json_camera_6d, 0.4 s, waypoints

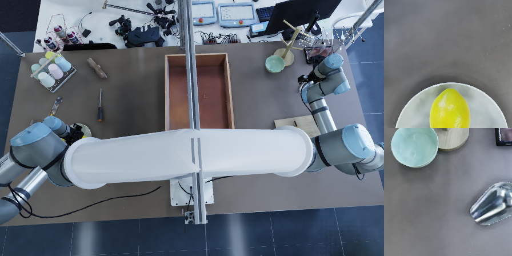R 696 -273 1550, 0 17 98, 100 -3 0, 88. L -713 68 1588, 1 30 95, -46 85 -27, 87. Camera 1633, 0 -31 -95
{"right": {"position": [0.696, -0.273, 1.550], "rotation": [-0.026, -0.985, 0.173, 1.000, -0.026, 0.003], "gripper": 0.088}, "left": {"position": [-0.713, 0.068, 1.588], "rotation": [0.888, 0.436, -0.144, -0.460, 0.847, -0.268], "gripper": 0.087}}

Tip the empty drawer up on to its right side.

{"right": {"position": [0.512, -0.306, 1.576], "rotation": [-0.050, -0.981, 0.190, 0.992, -0.072, -0.108], "gripper": 0.088}, "left": {"position": [-0.713, 0.068, 1.589], "rotation": [0.889, 0.436, -0.144, -0.459, 0.847, -0.268], "gripper": 0.086}}
